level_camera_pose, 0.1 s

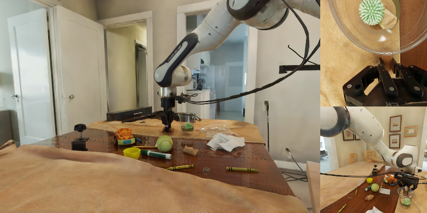R 37 215 913, -1 100 1, -40 0 -92, 22. Camera 250, 0 11 99, 100 2 0
R509554478499600501460500408022

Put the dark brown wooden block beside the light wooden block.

R508541469500600500473500404000
